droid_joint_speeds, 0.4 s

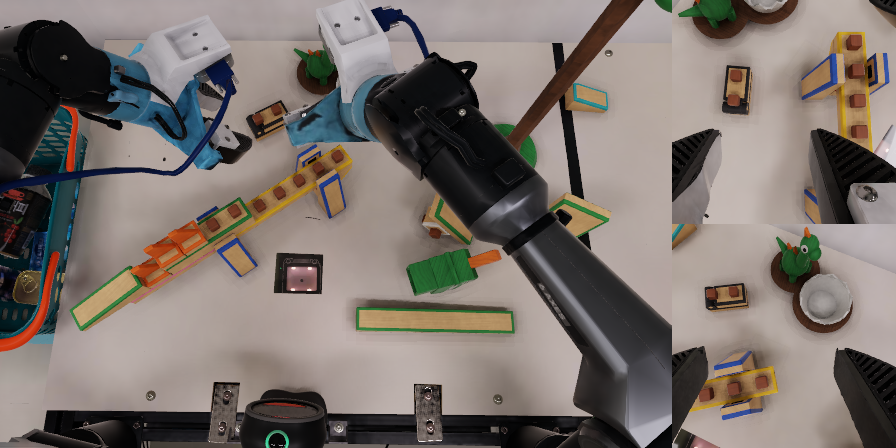R joints 35 103 -95 -8 54 16, 411 -28 188, 51 22 -83, 40 -92 0, 82. L joints -13 102 -89 -23 63 53, 405 121 154, 26 -41 -87, -83 -56 1, 57. Camera 117 -22 690, 28 1 -96, 1 -100 0

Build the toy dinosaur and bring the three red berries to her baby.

[-0.05, -0.08, 0.00, 0.01, 0.07, -0.03, 0.11, -0.01, 0.34, -0.16, -0.06, -0.13, 0.15, 0.38]
